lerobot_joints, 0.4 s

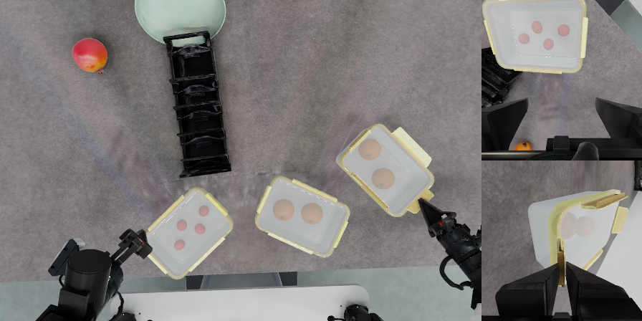R joints -44 87 48 -29 -44 18, 303 -427 90, 69 31 -66, 49 47 73, 8. L joints -18 75 73 -73 -1 -60, 248 223 176, 23 -7 -97, -65 73 -21, 92. Camera 447 -16 856, -4 0 -100, -3 -100 0
{"right_j1.pos": -44.4, "right_j2.pos": 87.1, "right_j3.pos": 48.2, "right_j4.pos": -28.5, "right_j5.pos": -44.1, "right_j6.pos": 17.9, "right_grip.pos": 8, "left_j1.pos": -18.1, "left_j2.pos": 74.8, "left_j3.pos": 73.0, "left_j4.pos": -73.4, "left_j5.pos": -1.3, "left_j6.pos": -60.0, "left_grip.pos": 100}

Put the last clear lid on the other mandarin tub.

{"right_j1.pos": -44.8, "right_j2.pos": 86.5, "right_j3.pos": 48.0, "right_j4.pos": -29.0, "right_j5.pos": -43.4, "right_j6.pos": 18.5, "right_grip.pos": 0, "left_j1.pos": -18.1, "left_j2.pos": 74.8, "left_j3.pos": 73.0, "left_j4.pos": -73.4, "left_j5.pos": -1.3, "left_j6.pos": -60.0, "left_grip.pos": 100}
